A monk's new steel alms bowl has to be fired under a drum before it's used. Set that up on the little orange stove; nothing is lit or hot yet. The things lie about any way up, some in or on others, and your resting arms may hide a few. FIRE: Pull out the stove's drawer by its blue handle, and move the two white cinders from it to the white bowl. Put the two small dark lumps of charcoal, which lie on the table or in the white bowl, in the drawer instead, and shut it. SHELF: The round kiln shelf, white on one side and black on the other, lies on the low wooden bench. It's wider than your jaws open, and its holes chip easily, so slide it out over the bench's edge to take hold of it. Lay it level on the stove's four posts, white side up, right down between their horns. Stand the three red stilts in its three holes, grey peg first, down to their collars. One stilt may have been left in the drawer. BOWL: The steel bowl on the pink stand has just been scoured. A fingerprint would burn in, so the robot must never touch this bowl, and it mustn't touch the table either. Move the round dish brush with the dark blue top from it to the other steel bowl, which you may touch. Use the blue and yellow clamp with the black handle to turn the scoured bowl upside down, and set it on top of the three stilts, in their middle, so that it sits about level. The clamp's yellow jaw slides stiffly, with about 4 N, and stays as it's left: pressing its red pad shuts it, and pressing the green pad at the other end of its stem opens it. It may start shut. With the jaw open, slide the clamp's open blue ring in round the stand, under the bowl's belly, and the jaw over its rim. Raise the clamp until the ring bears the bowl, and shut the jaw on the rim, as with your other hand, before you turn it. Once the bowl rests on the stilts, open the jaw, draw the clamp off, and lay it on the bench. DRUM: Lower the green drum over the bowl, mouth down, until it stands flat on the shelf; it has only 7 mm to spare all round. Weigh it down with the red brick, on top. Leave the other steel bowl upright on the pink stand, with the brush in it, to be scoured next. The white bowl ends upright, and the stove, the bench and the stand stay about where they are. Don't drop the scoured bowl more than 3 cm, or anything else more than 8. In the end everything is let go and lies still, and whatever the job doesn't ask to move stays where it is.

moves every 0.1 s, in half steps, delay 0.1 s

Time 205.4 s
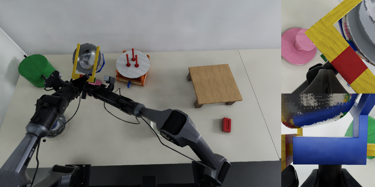C564 R432659345412493546518586547020 L434652342503566575579452538000

R586566561538528444490 L547404518572548538500
R586568561537528442490 L549404515570550534500
R589570561536528440490 L554402511568554532500
R588568560534528440490 L555400510567558531500
R588568560532528439490 L561400506561562529500
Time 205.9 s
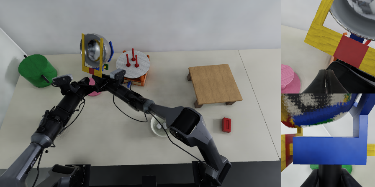C564 R448654355420494560550548572020 L443646345521535591596474488000

R588568560529528439490 L566406503555568530500
R589568558528528438490 L560418501545562524500
R589570558525528438490 L551422499535556520500
R589570555523528437490 L534428498527536511500
R589568555522528436490 L518438499520520503500
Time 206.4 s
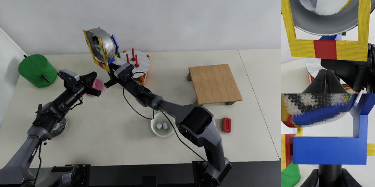C564 R462649365429493570570506572020 L452640346550524584586496450000

R589570555519528436490 L507444498515508497500
R589568555518528438490 L502446501514504495500
R589570555515528438490 L502444501514502495500
R587570554513528437490 L502444501514502495500
R585570553510528437490 L501454498511502496500
